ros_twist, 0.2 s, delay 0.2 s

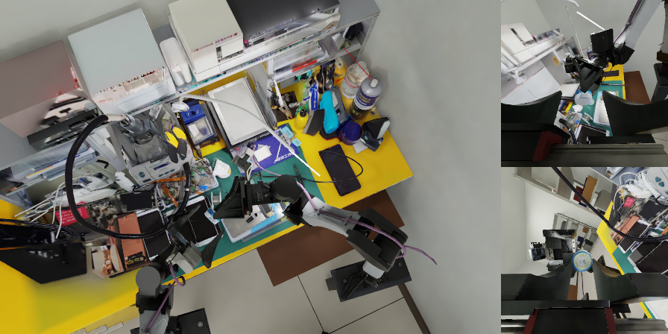R 262 84 246, 15 98 9, 38 3 -93, 42. L 238 111 275, 41 -90 16, -82 -44 -36, 87. Camera 22 52 1463, 26 -7 -96, -27 -96 -1

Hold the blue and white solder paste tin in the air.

right_twist: {linear: {x: 0.001, y: -0.001, z: -0.023}, angular: {x: 0.03, y: -0.01, z: 0.01}}
right_gripper: {position: 0.000}
left_twist: {linear: {x: 0.010, y: -0.020, z: -0.019}, angular: {x: 0.00, y: 0.00, z: 0.00}}
left_gripper: {position: 0.087}
